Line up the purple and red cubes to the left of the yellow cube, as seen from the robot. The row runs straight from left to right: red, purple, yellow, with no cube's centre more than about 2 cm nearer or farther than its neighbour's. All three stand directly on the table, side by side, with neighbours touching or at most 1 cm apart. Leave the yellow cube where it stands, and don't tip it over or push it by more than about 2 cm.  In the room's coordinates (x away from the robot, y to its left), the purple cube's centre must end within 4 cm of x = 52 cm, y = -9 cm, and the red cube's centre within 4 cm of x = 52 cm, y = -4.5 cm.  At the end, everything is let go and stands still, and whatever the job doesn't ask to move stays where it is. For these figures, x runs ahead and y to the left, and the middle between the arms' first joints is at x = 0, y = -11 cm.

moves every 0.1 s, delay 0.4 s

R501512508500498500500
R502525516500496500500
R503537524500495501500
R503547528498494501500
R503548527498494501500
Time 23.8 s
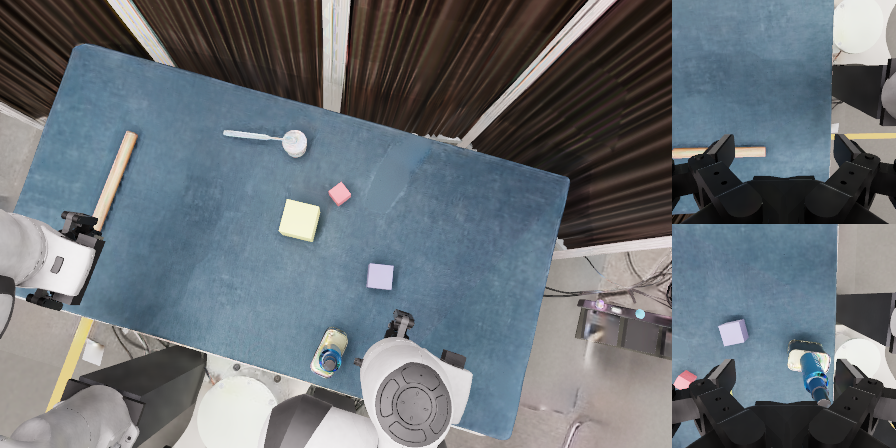C582 R516707226502600501469502405085e479623113 L396709262498600497469496405085e360623152

R504549528498494501500
R504548528498493501500
R504545527498494501500
R504545528498494501500
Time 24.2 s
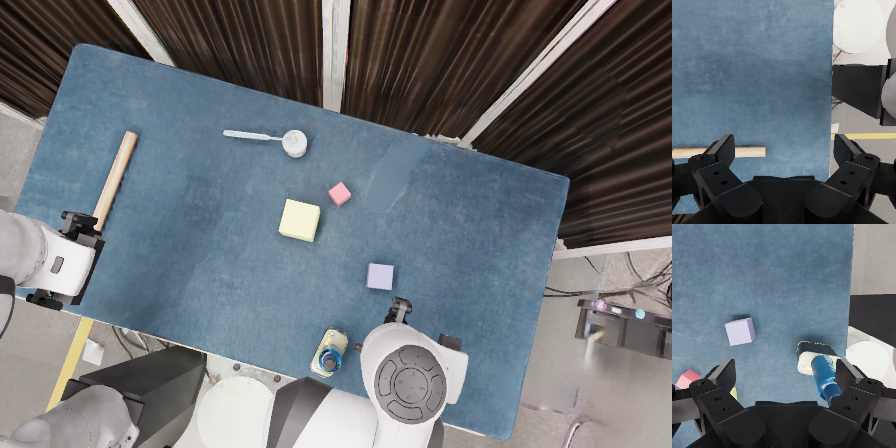C582 R516714232502600502472503404085e481621119 L396709262498600497469496405085e360623152

R505545530499494501500
R505543530499494501500
R505545530499493501500
R505546530498493501500
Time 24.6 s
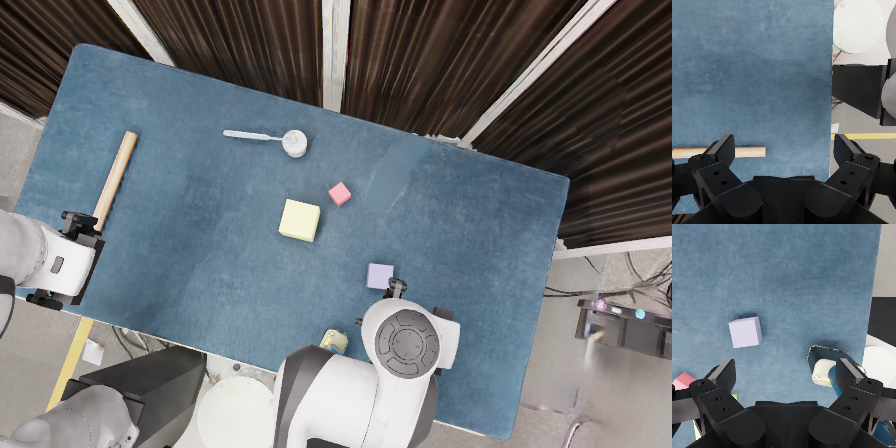C582 R517727239502600502476502403085e486617132 L396709262498600497469496405085e360623152

R505545529498494502500
R505545528498494502500
R505543526499495502500
R504540523499495501500
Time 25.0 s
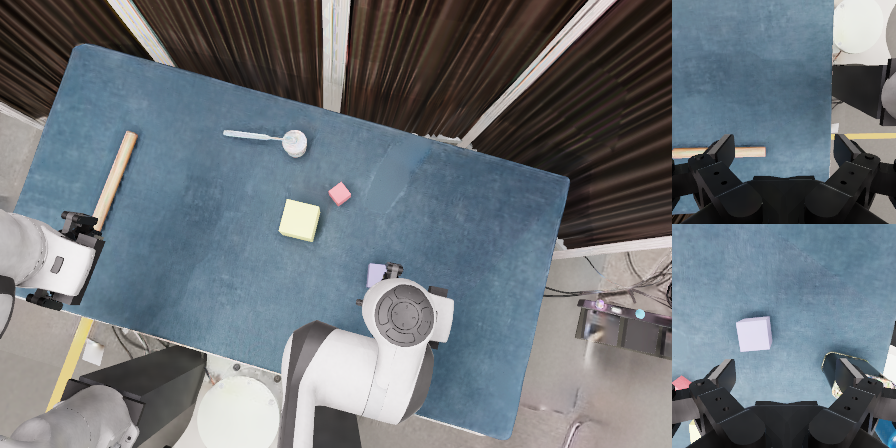C582 R518738246502600502481502402085e490615146 L396709262498600497469496405085e360623152

R503535520500496501500
R503525515500497501500
R502521512500497501500
R502518509
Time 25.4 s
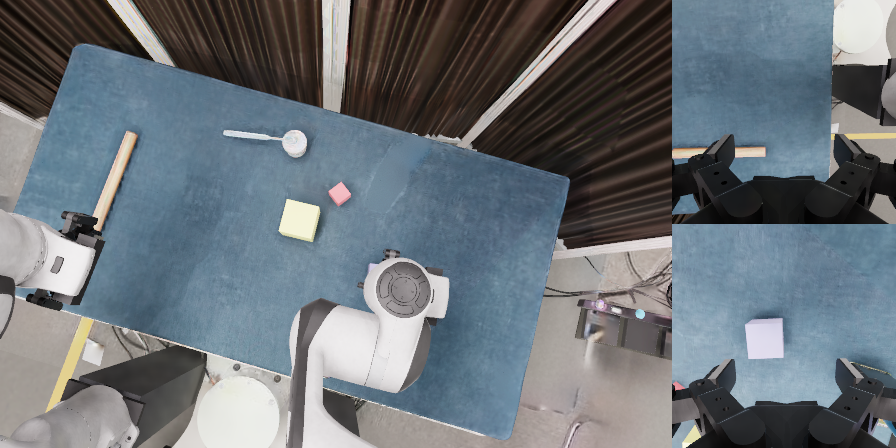C582 R519749252501600501485501401085e493616160 L396709262498600497469496405085e360623152

R502517508
R501517507
R501517506
R501516506
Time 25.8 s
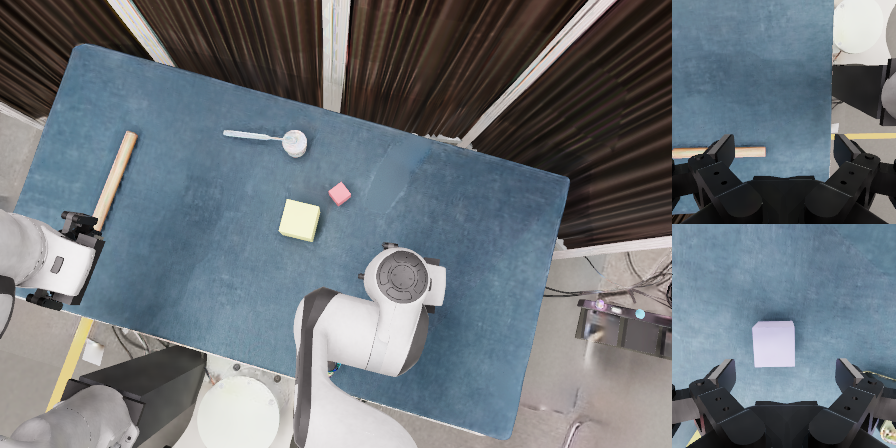C582 R519756255501600500487500401085e496618168 L396709262498600497469496405085e360623152

R501516506
R501514506
R501511505
R501509504
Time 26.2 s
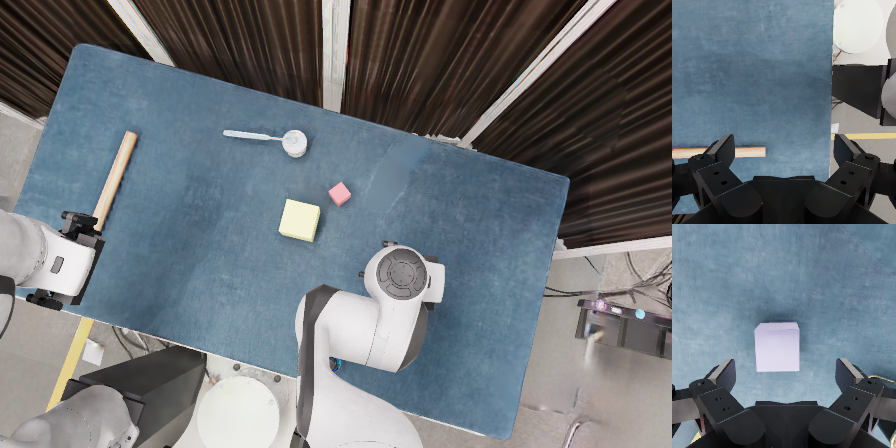C582 R519759256501600500488500401085e496619172 L396709262498600497469496405085e360623152

R501507504
R501506504
R501506503
R500505503
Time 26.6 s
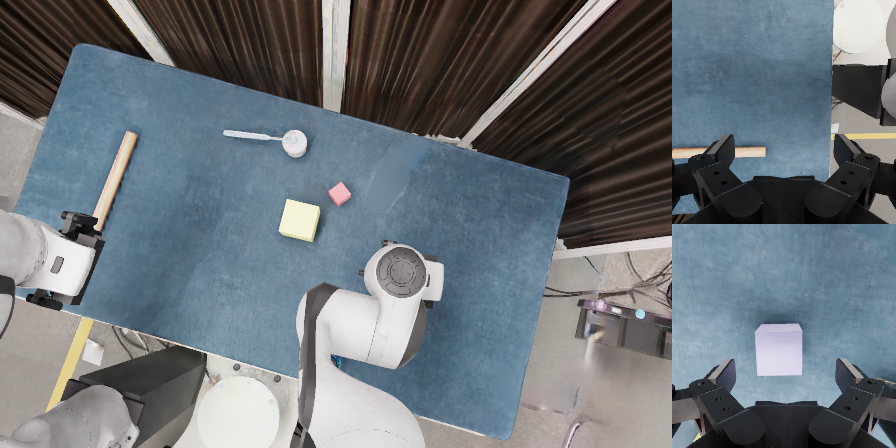C582 R519761257501600500488500401085e497620174 L396709262498600497469496405085e360623152

R500504502
R500502501
hold
hold
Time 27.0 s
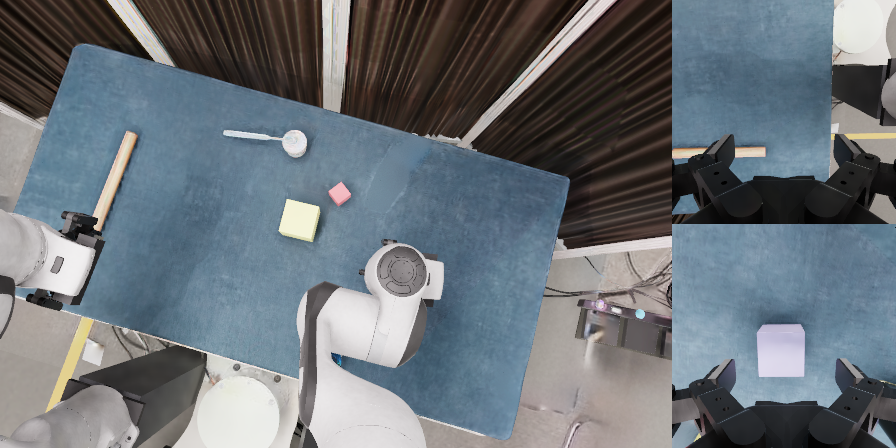C582 R520762257501600500488500401085e497621175 L396709262498600497469496405085e360623152

hold
hold
R500511500500499500495
R500521500500499500495
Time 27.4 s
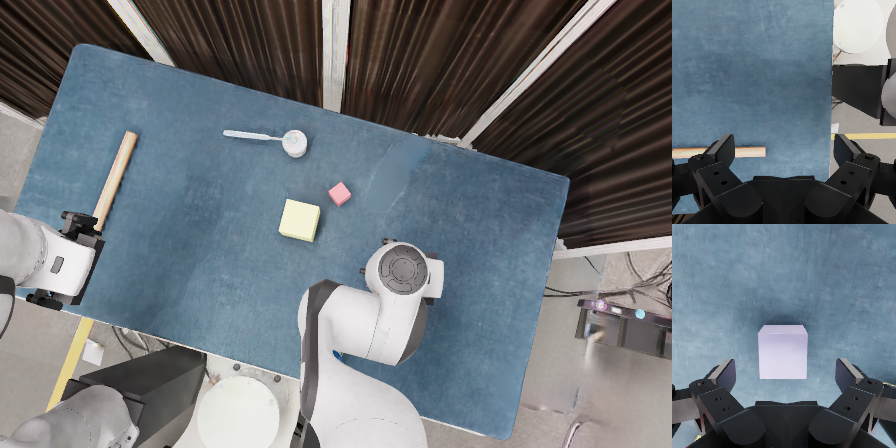C582 R520763258500600500489500401085e498621176 L396709262498600497469496405085e360623152

R500522500
R500526499
R500525499
R500522500
R500519501
R501515502
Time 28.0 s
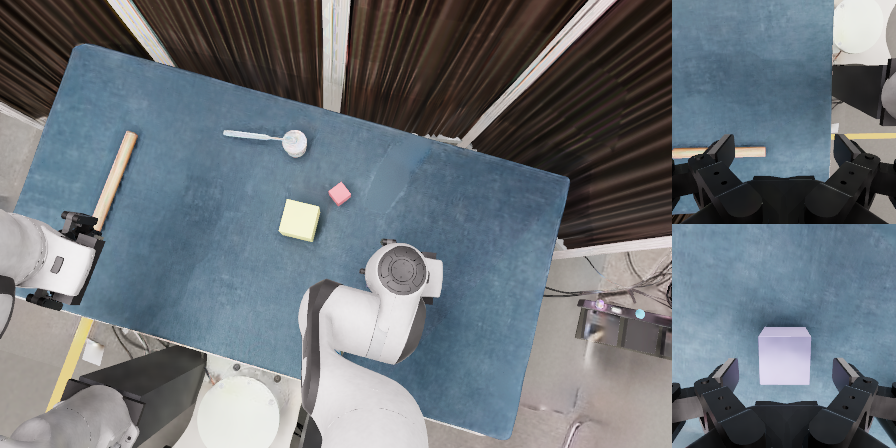C582 R520767258500600501490501401080e498622179 L396709262498600497469496405085e360623152

R501511502
R501509502
R500509502
R500510501
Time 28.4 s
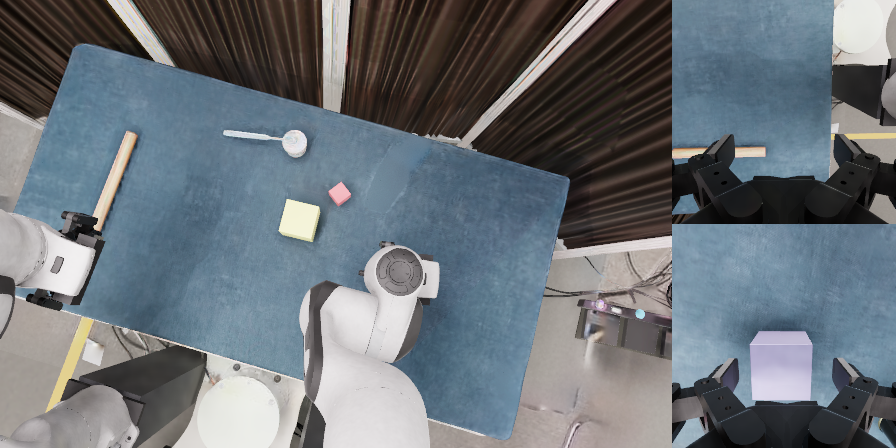C582 R520773258500600500490500401080e499625184 L396709262498600497469496405085e360623152

R500511501
R500509501
R500506501
R500503501
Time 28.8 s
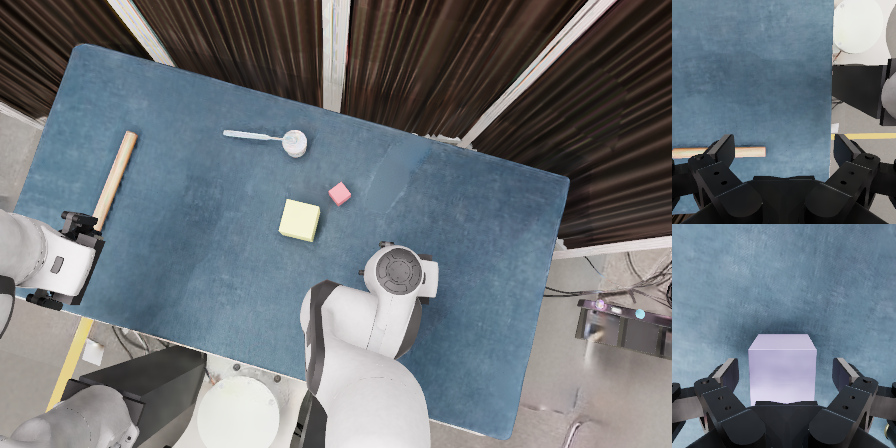C582 R520776258500600500490500401080e500626186 L396709262498600497469496405085e360623152

hold
R500501501500501500460
R500501501500501500460
R500501501500501500460
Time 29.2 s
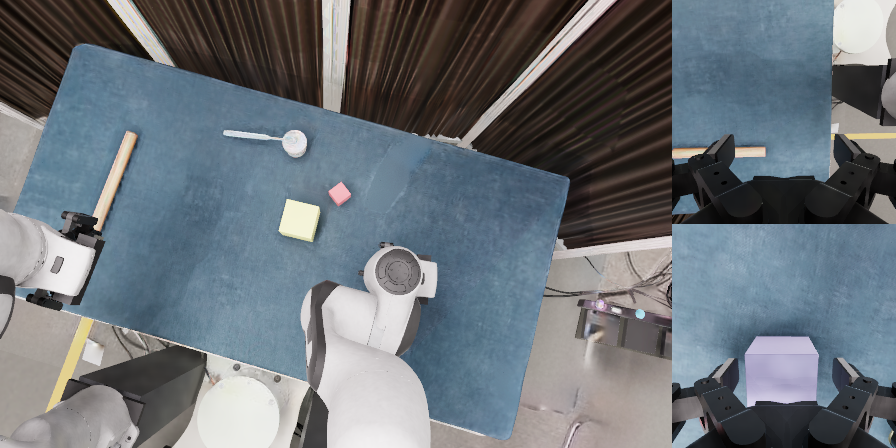C582 R520778258500600500490500401080e500627188 L396709262498600497469496405085e360623152

R500501501500500500460
R500501500500500500460
R500500500500500500460
R500501500500500500460
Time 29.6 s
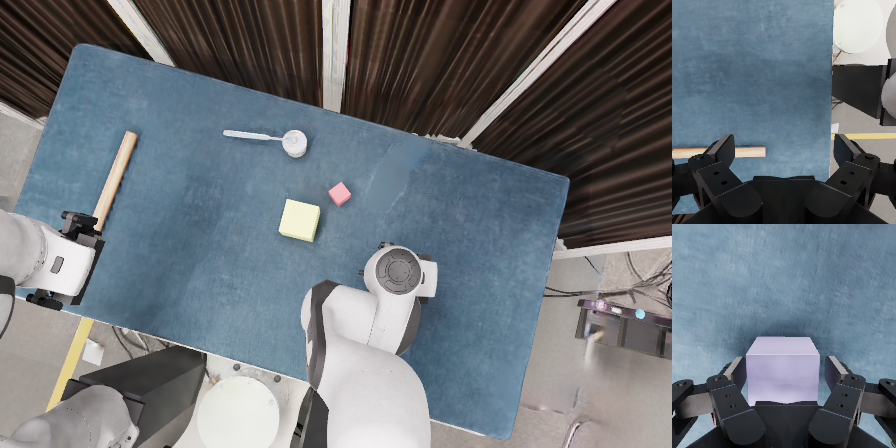C582 R520778258500600500490500401063e501627188 L396709262498600497469496405085e360623152

R500501500500500500460
R500500500500500500460
hold
hold
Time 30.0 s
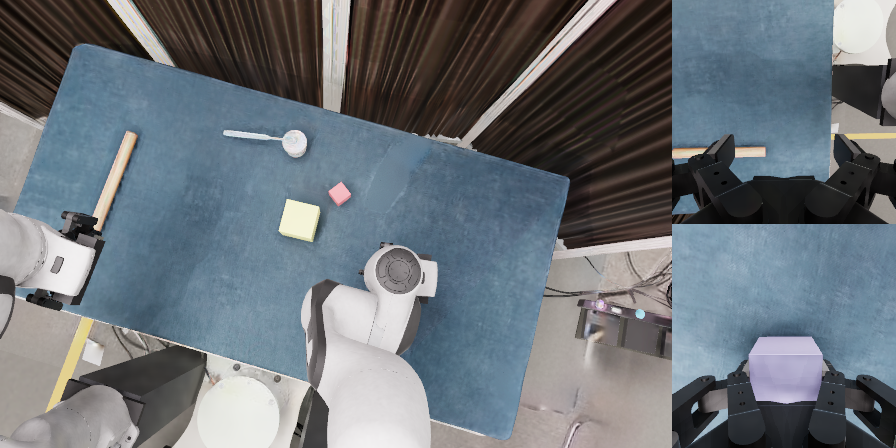C582 R520778258500600500490500401044e501627188 L396709262498600497469496405085e360623152

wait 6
R500485500
R500470500
R499448500500501500490
R497428497
R483423502499503501490
R468425508499504501490
R456447512498504501490
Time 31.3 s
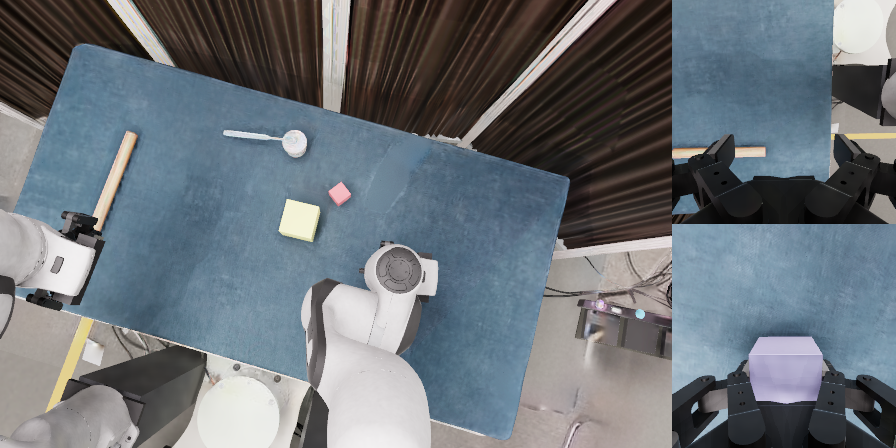C582 R520776259501600501490501401044e500627186 L396709262498600497469496405085e360623152

R449469514498504501490
R449486515497504500490
R465496508497503500490
R468499510496503500490
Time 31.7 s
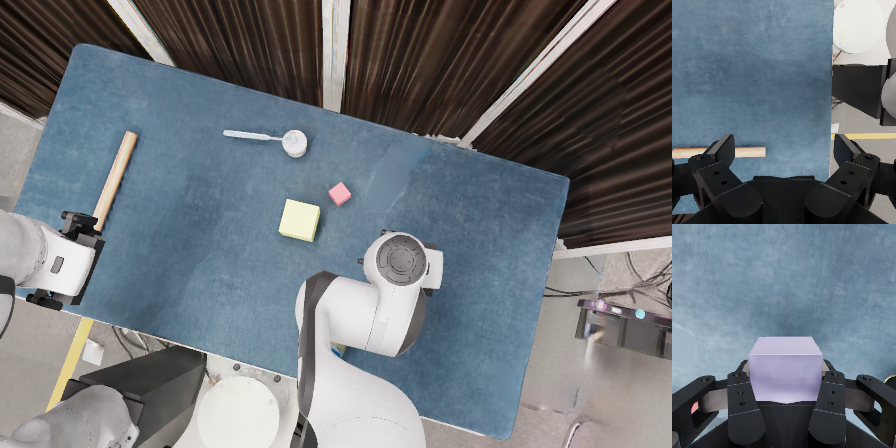C582 R519760263500600502488502401044e497621176 L396709262498600497469496405085e360623152

R469499513496503500490
R465499518496504500490
R472498514497503499490
R469498515497503499490
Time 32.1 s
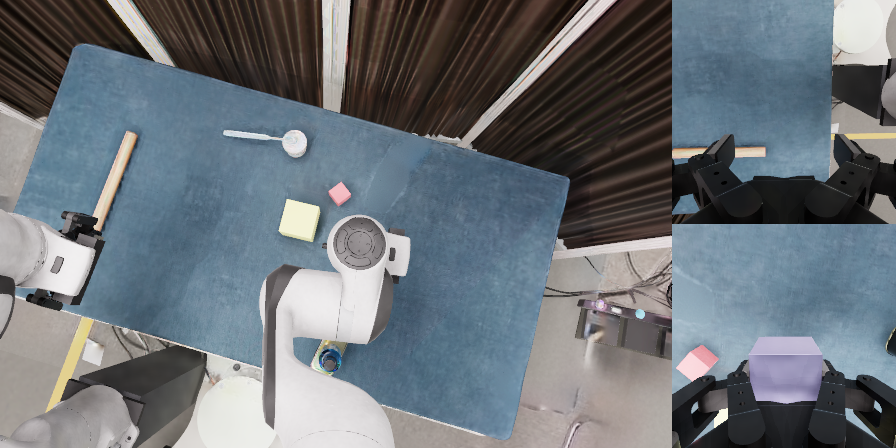C582 R503752269500600503486503401044e493620174 L396709262498600497469496405085e360623152

R467498516497503499490
R464498519496503499490
R472498514496502498490
R471498516497502498490
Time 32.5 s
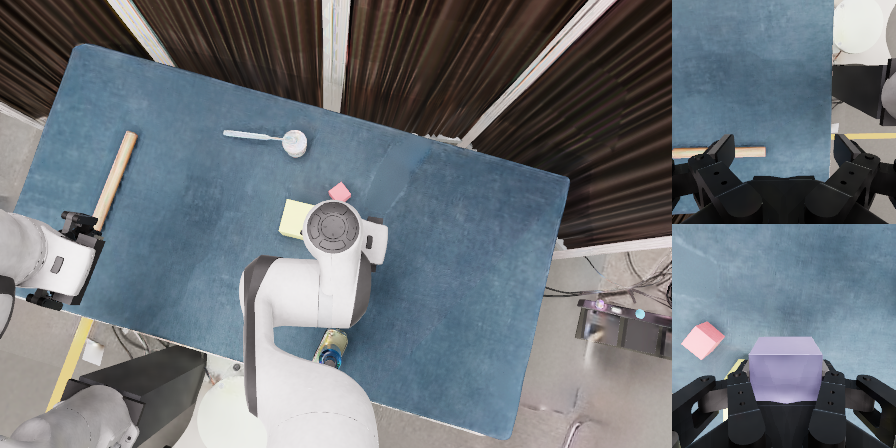C582 R493753274499600503484503401044e492621177 L396709262498600497469496405085e360623152

R470499517497502497490
R466498520497503497490
R474498514497502497490
R472499516497502497490
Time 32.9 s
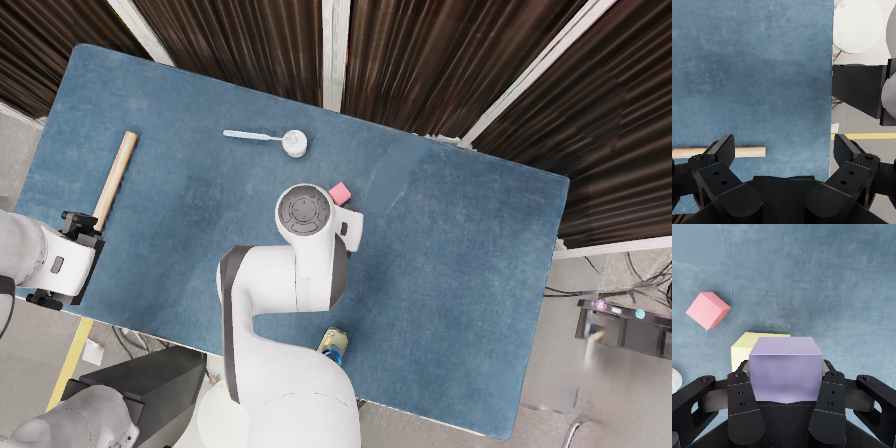C582 R484753279498600503482502402044e490623181 L396709262498600497469496405085e360623152

R474501515497502497490
R475501516497502497490
R477501515497502497490
R484500510497502497490
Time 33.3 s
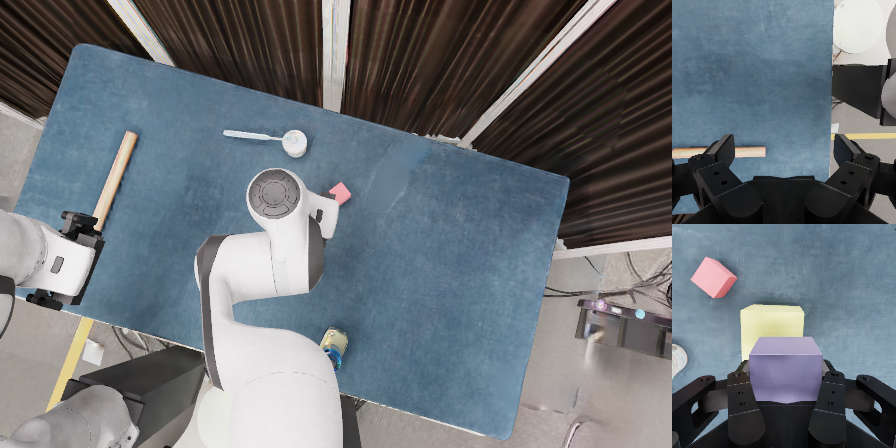C582 R474753285498600503480502402044e488625186 L396709262498600497469496405085e360623152

R490503507497502497490
R494506504497502497490
R497507502497501497490
R497507502498501497490
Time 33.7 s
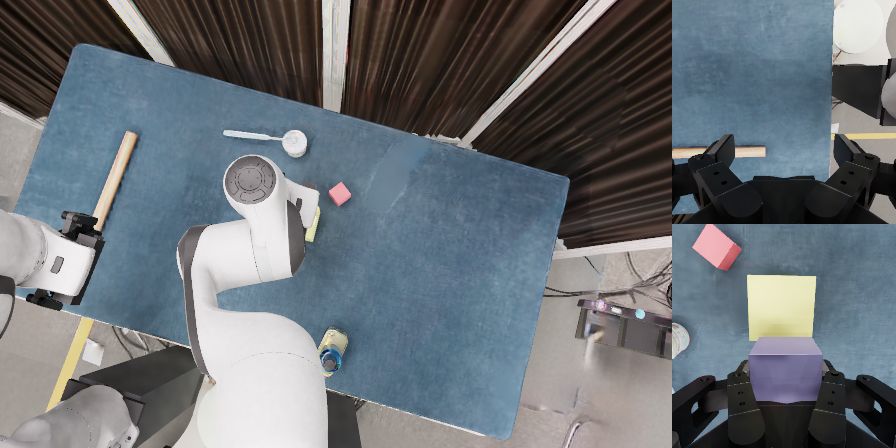C582 R465754290497600503478502402044e486628190 L396709262498600497469496405085e360623152

R497506502498501497490
R496505502499501497490
R496504503499501497490
R497503503499500497490
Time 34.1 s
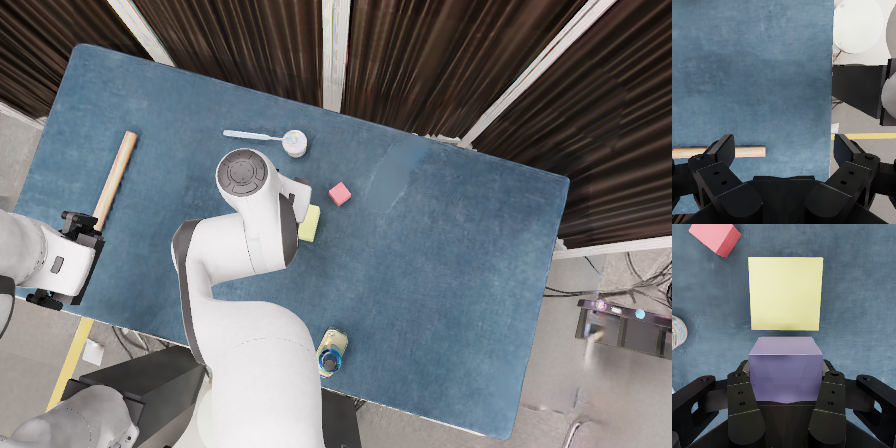C582 R462757292497600502477501403044e485630194 L396709262498600497469496405085e360623152

R498501502500500497490
R500499502500500497490
R501497501500501497490
R501496501500501497490
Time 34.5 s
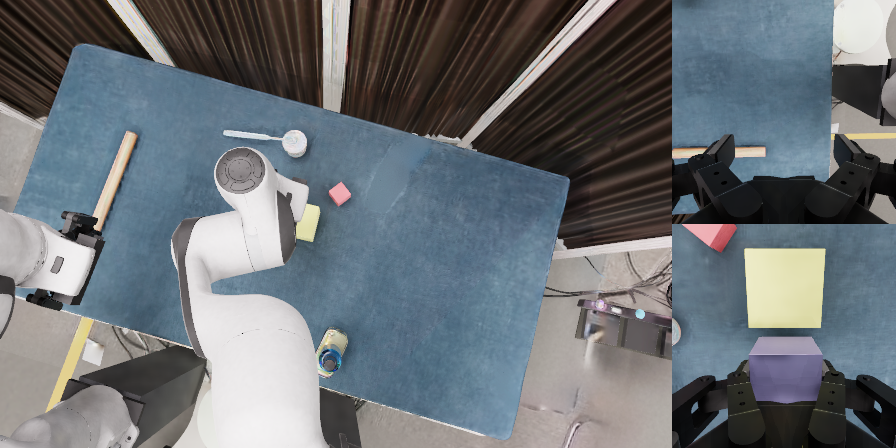C582 R461759292497600500477500403044e485632196 L396709262498600497469496405085e360623152

R501496501500500497490
R501496501500500497490
R501497500
R500497499
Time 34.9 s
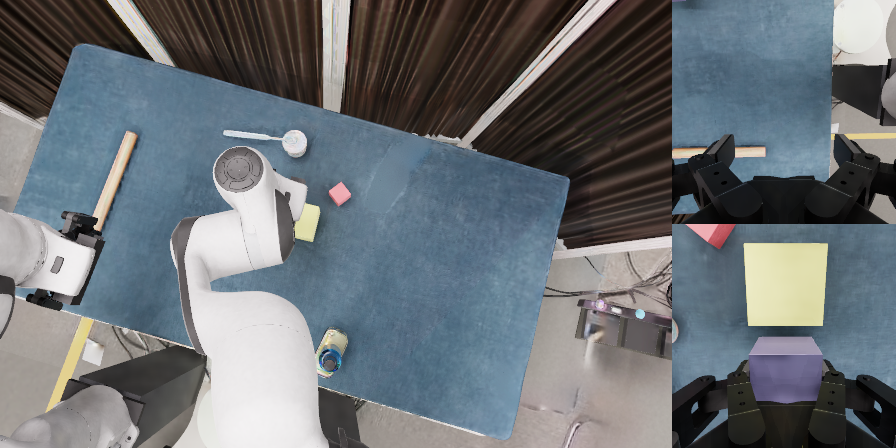C582 R460760293497600500477499403044e484633197 L396709262498600497469496405085e360623152

R501498498
R502499497
R502499498
R502499498
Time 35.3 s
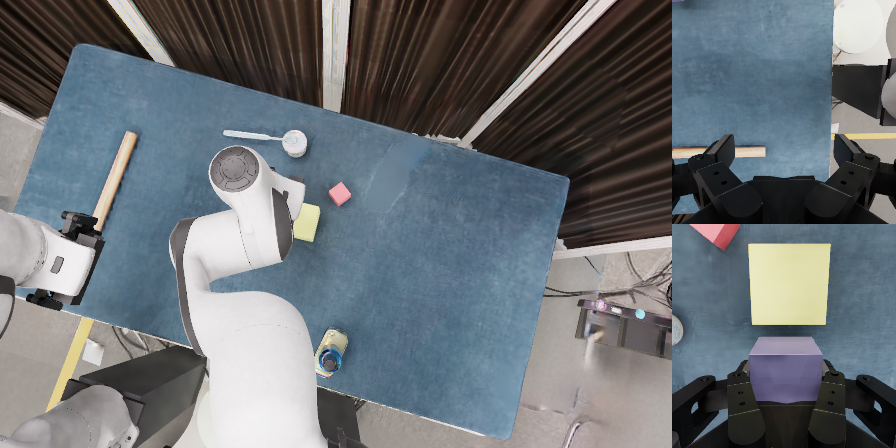C582 R460760293499600501477501403044e484633197 L396709262498600497469496405085e360623152

R502499499
hold
hold
hold
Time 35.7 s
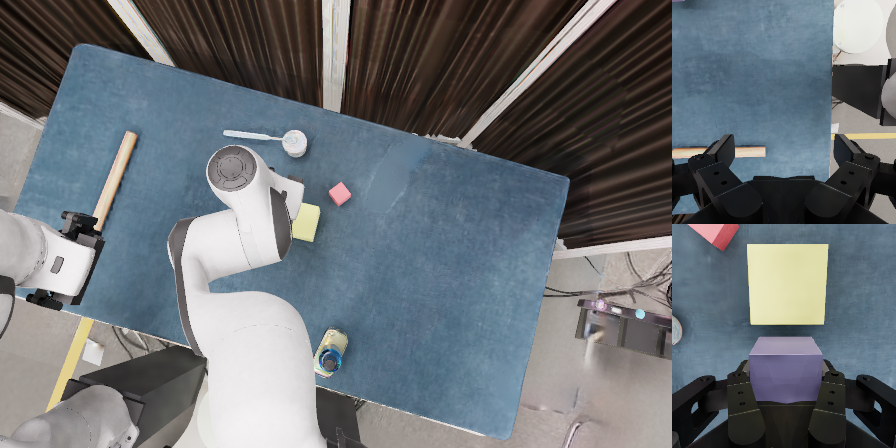C582 R460760293500600500476500403044e484633196 L396709262498600497469496405085e360623152

hold
hold
hold
R500507500
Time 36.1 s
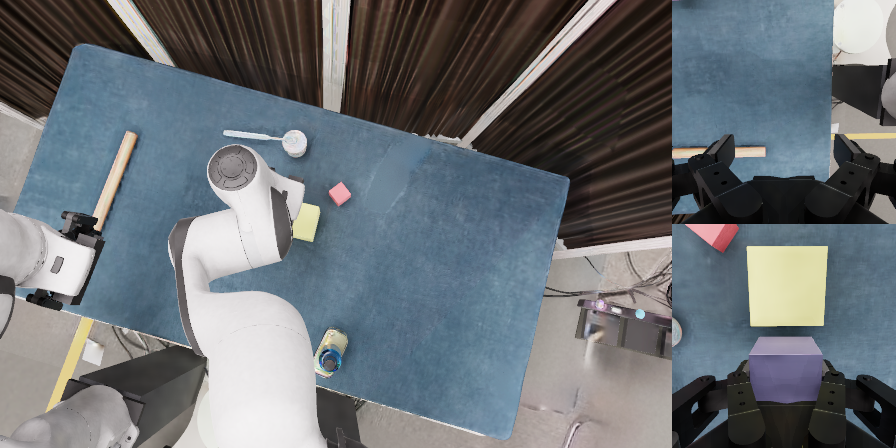C582 R461760293500600500476500403044e484633197 L396709262498600497469496405085e360623152

R500515500
R501523500
R501530501
R501535502
R499534504
R498528505
R498524506
R498520506503500501490
R498518507503500501490
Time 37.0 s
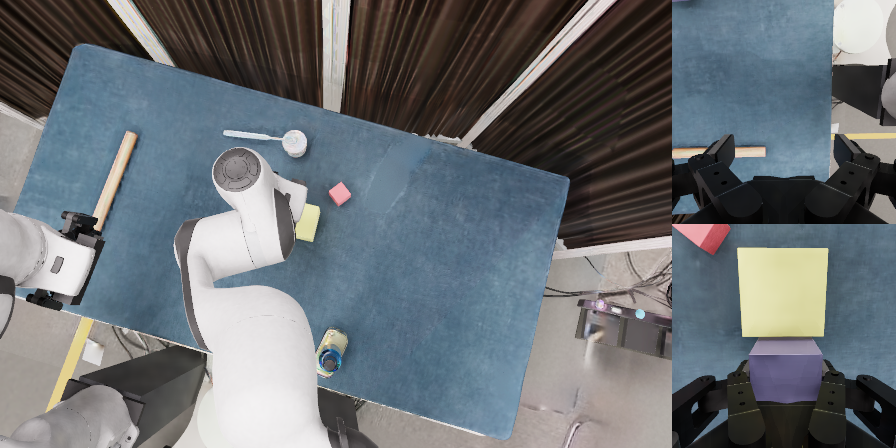C582 R462766292501600498476498403044e484635199 L396709262498600497469496405085e360623152

R498516507503500501490
R498516507503500501490
R498516507503500500490
R498513507503500500490
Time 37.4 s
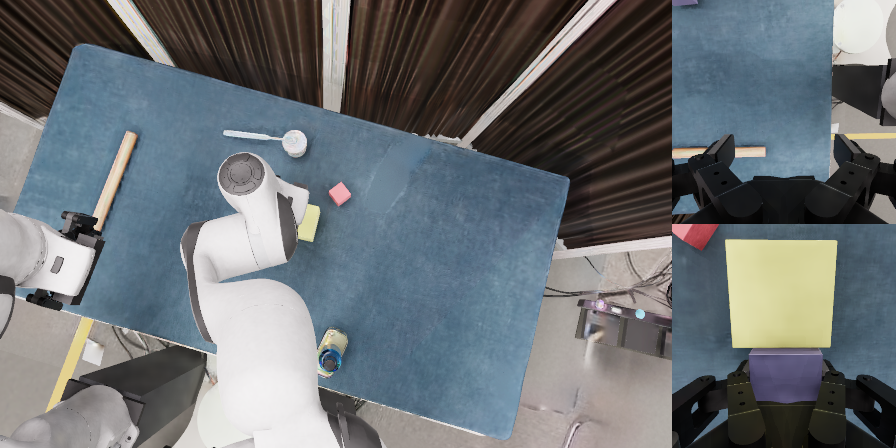C582 R462771291501600497477498403044e484637202 L396709262498600497469496405085e360623152

R498512507503501501490
R498512507503501501490
R498511508503501501490
R498510507503501501490
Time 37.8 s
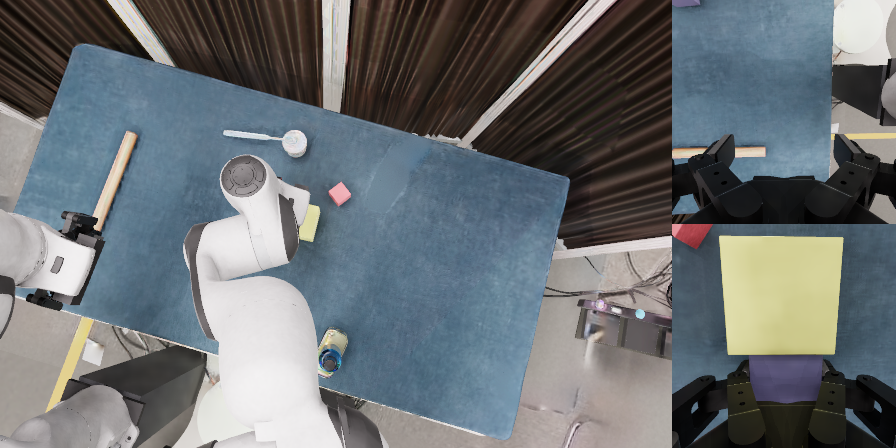C582 R462774291501600497477498403044e484638203 L396709262498600497469496405085e360623152

R497509507503501501490
R497508507503501501490
R497507507503500501490
R497507507503500501490
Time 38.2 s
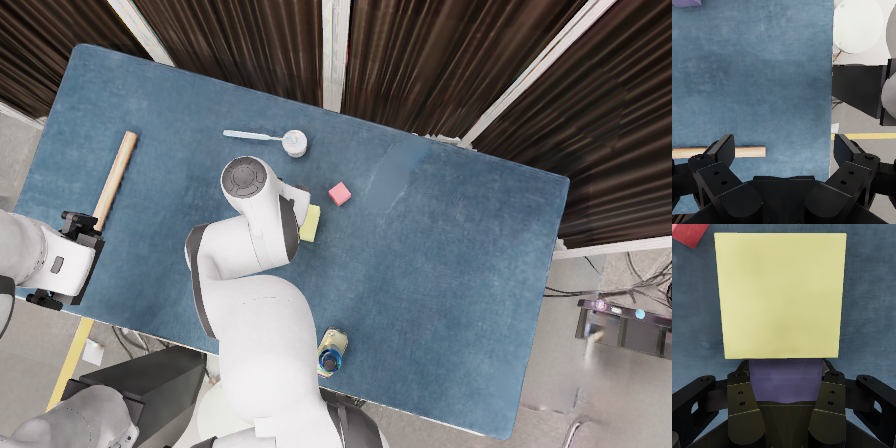C582 R463775291501600497477498403044e484639204 L396709262498600497469496405085e360623152

R498507506
R498505504
R499503503
hold
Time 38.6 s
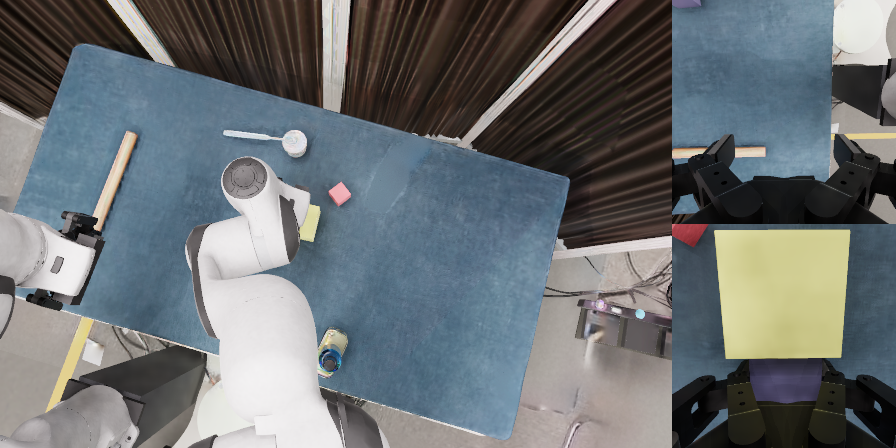C582 R462776292501600498477499403044e484640204 L396709262498600497469496405085e360623152

hold
hold
hold
hold
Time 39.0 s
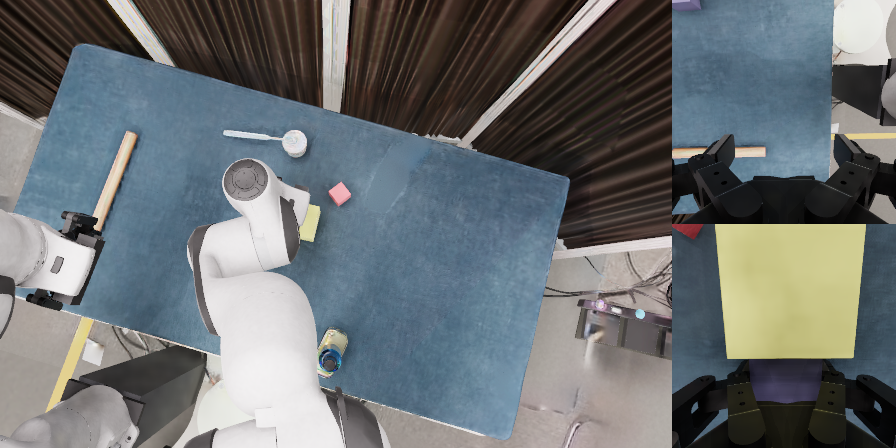C582 R462778293500600500477500403044e483641205 L396709262498600497469496405085e360623152

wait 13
R500499499500500500528
R500499499500500500528
R500495499500500500528
R500490499500500500521
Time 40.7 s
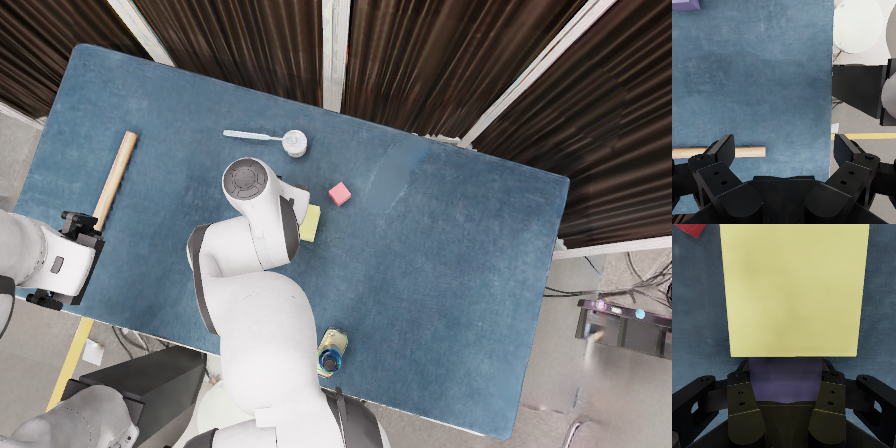C582 R462778293500600500477500403044e483641205 L396709262498600497469496405085e360623152

R500482499500500500512
R500474498
R501465497
R501459495
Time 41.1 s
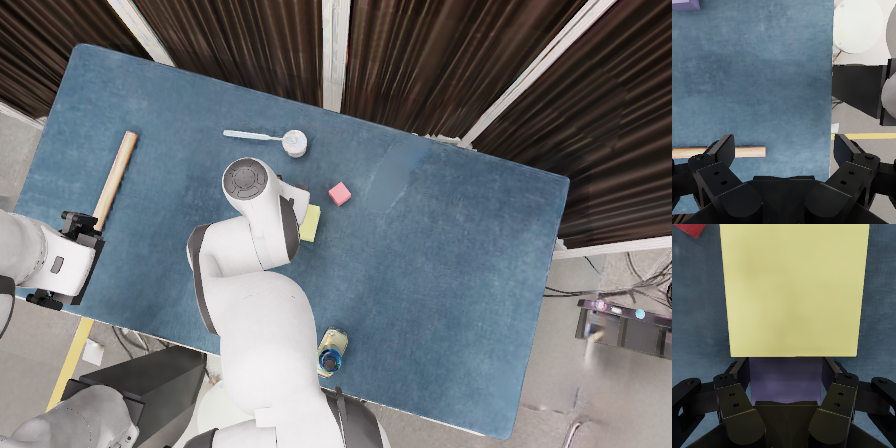C582 R462778293500600500477500403064e483641205 L396709262498600497469496405085e360623152

R505455495498495500500
R509454495498489500500
R518461497498482501500
R528468500498477501500
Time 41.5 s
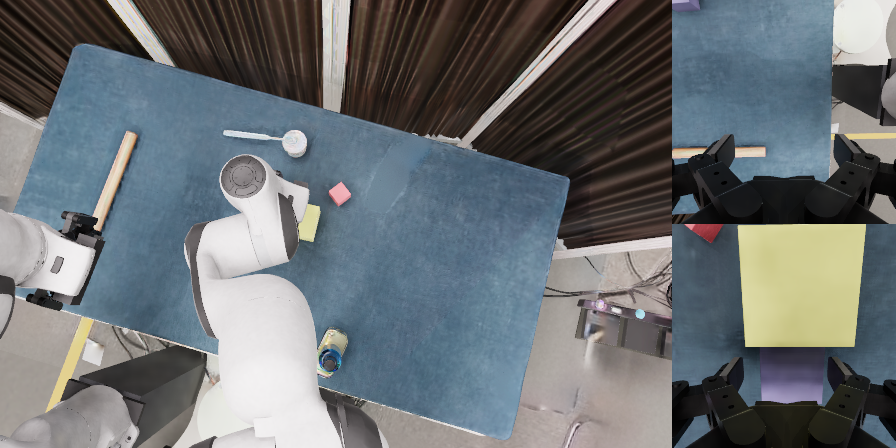C582 R462773295500600502477502403072e484638203 L396709262498600497469496405085e360623152

R536480502498474502500
R540490504497472502500
R541497505497471502500
R539500507497471502500
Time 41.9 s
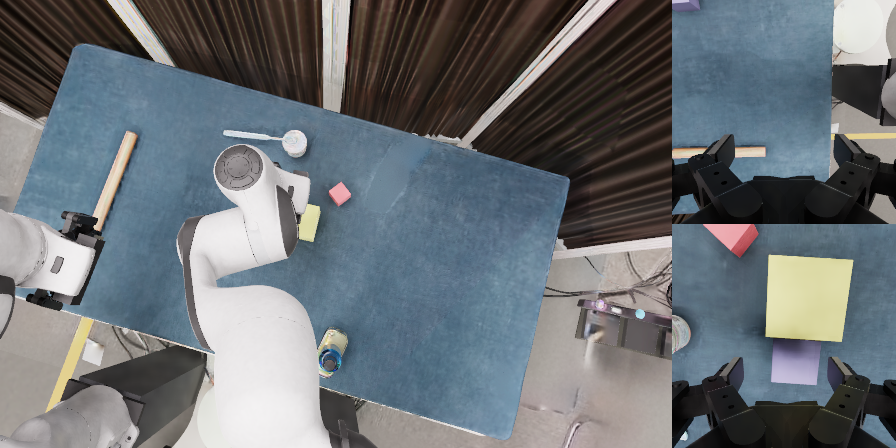C582 R465761296502600502486502401072e485634198 L396709262498600497469496405085e360623152

R537501510497471501500
R536502512498471501500
R534505513498471502500
R532507512498473502500
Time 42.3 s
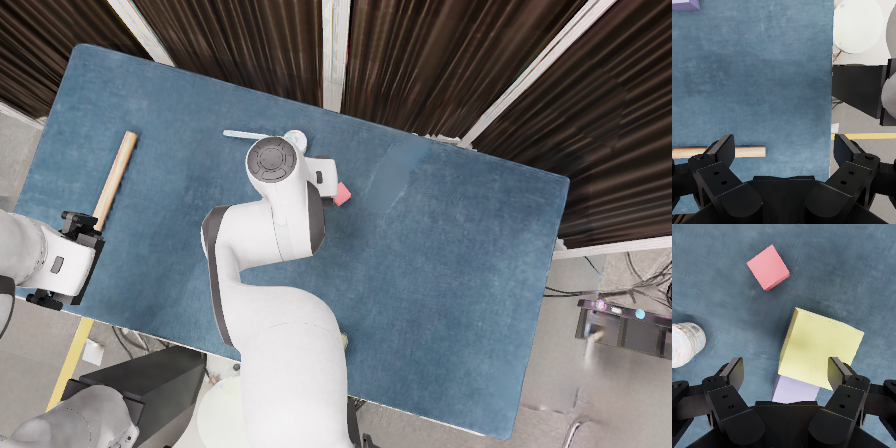C582 R477758297501600502511502401072e490633197 L396709262498600497469496405085e360623152

R524507510497478502500
R518510509497480502500
R512512508498482502500
R508512507498484502500
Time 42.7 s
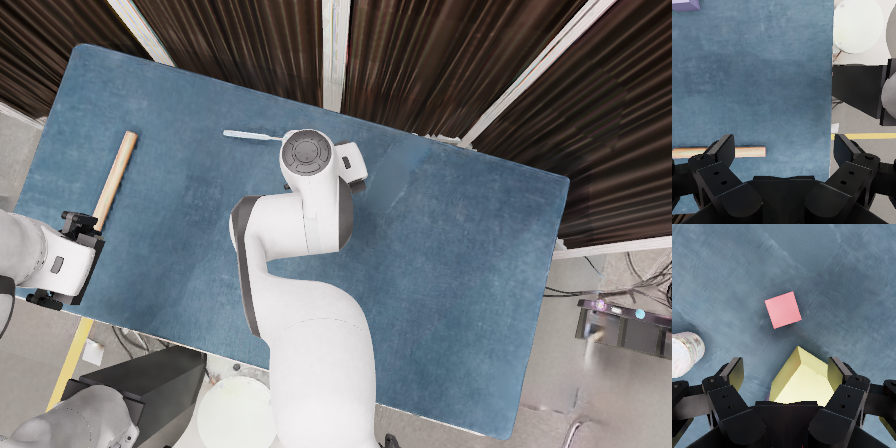C582 R489758300502600502537501407072e494634198 L396709262498600497469496405085e360623152

R507512507498486502500
R504508506499490502500
R503508506499493502500
R501508506499495502500
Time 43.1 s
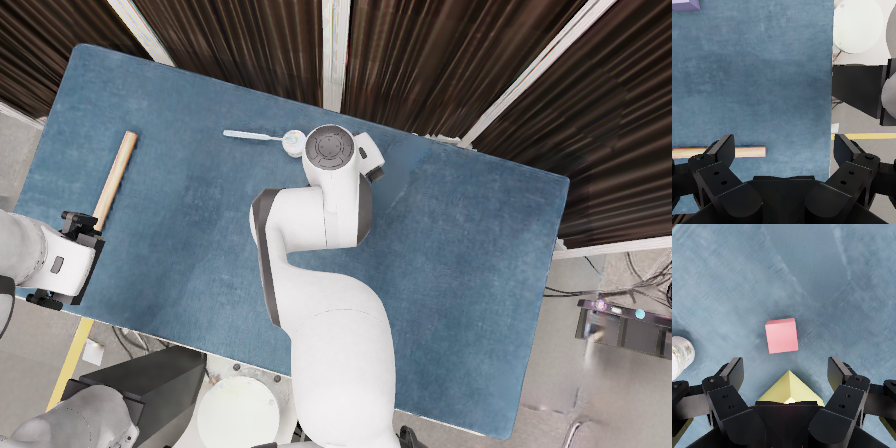C582 R496760302502600501553500415072e497636200 L396709262498600497469496405085e360623152

R501509506500496502500
R501510506500496503500
R501510506500497503500
R501508506500497503500
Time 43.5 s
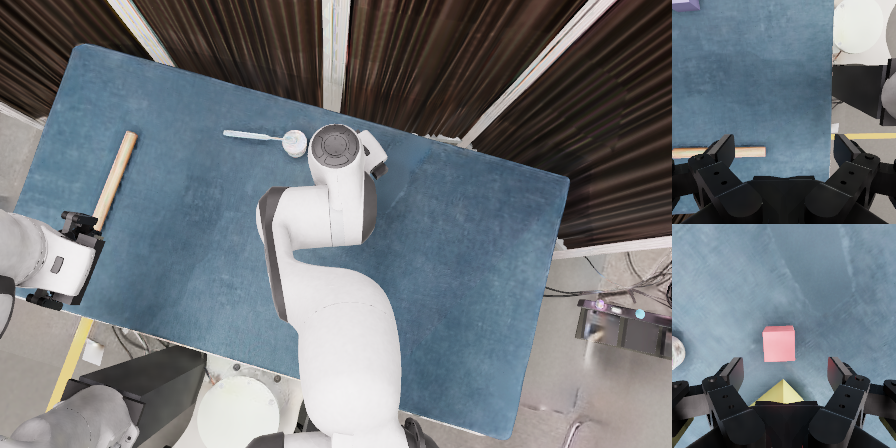C582 R498763302502600500559499419072e499637202 L396709262498600497469496405085e360623152

R500505507501497502500
R499503507501497502500
R499501507501497502500
R498501507501497502500
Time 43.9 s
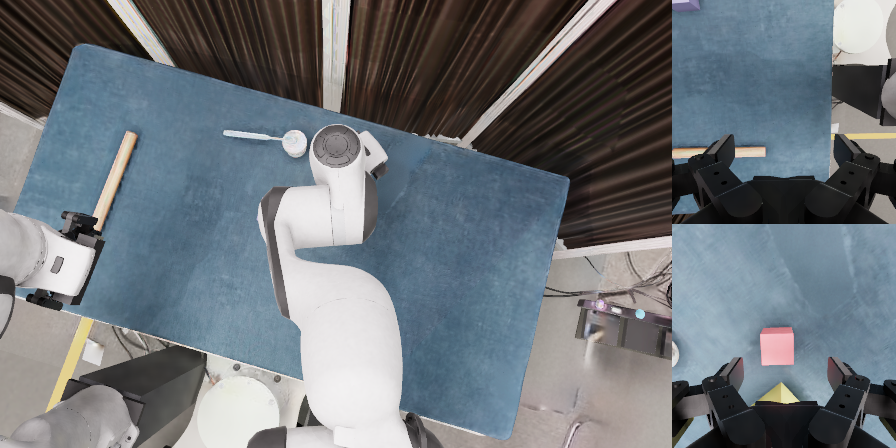C582 R498765302502600499559498420072e499638203 L396709262498600497469496405085e360623152

R498501506501497502500
R499502505501498502500
R500502504
R501502502
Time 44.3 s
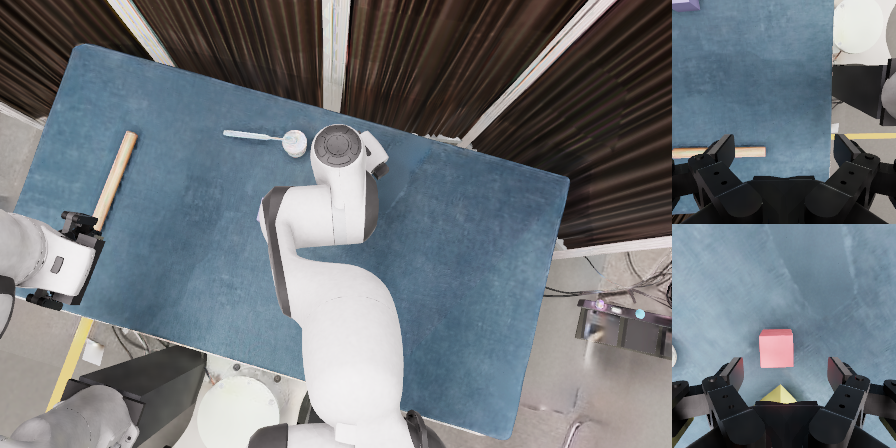C582 R499766302502600499560498420072e499639203 L396709262498600497469496405085e360623152

hold
hold
R498499500
R498499500
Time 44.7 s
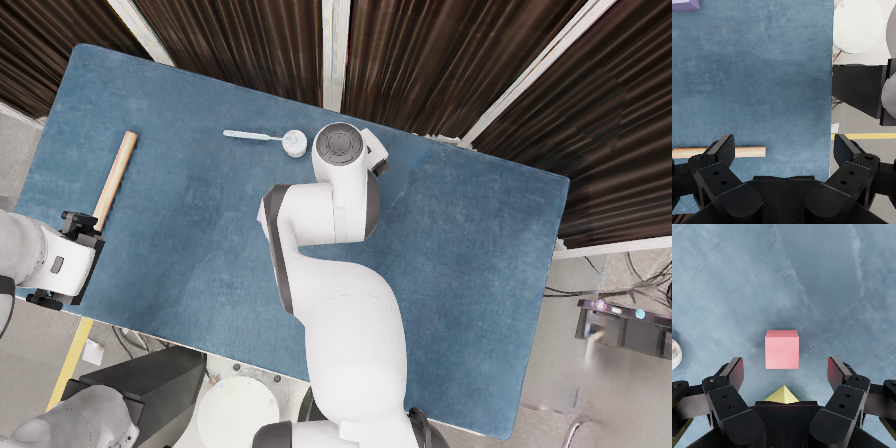C582 R499766303500600500561500421072e500640204 L396709262498600497469496405085e360623152

hold
hold
hold
hold
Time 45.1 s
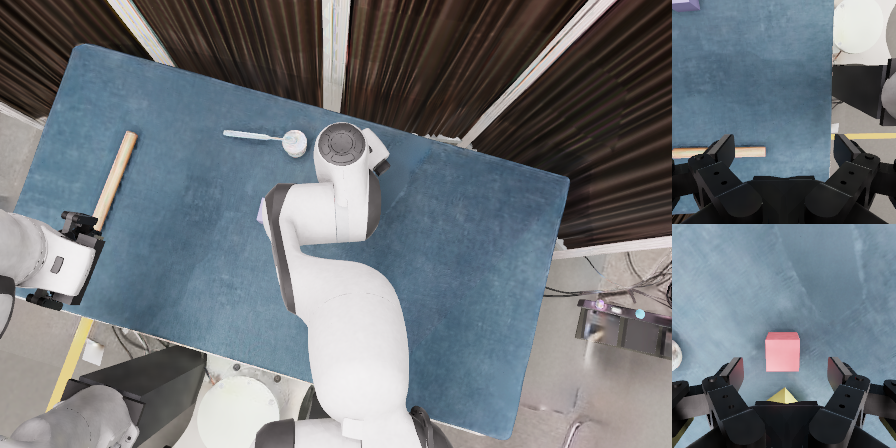C582 R499767304500600500562500421072e501640204 L396709262498600497469496405085e360623152

R501510500500500500493
R501519501500500500493
R502520501
R502523501
R503522501
R504520502
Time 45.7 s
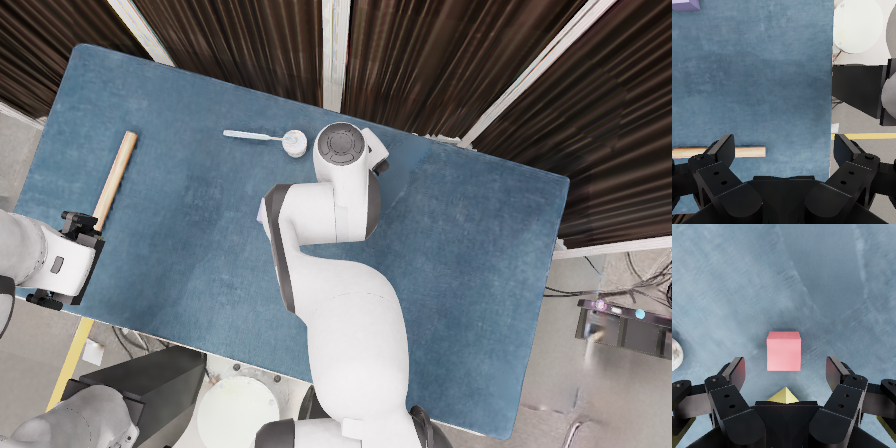C582 R498767304500600500562500421067e501640204 L396709262498600497469496405085e360623152

R504517503
R504514503
R504510503
R504509503
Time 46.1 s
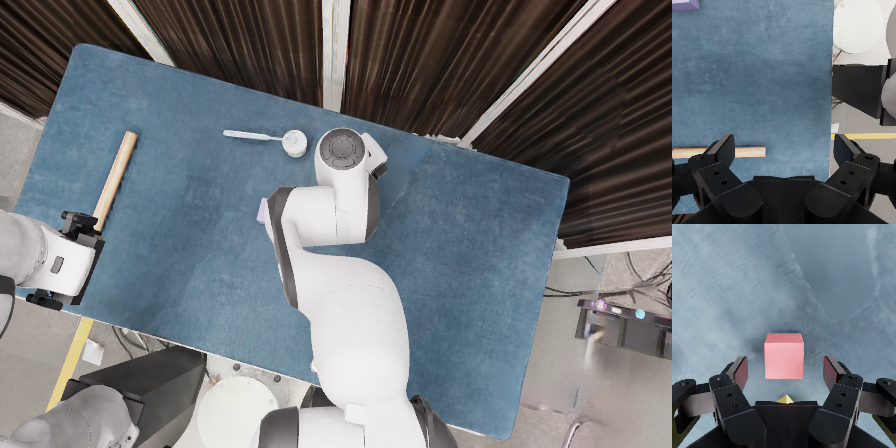C582 R498773303499600500561501421065e501643207 L396709262498600497469496405085e360623152

R504509503
R504510502
R503510502
R503508502
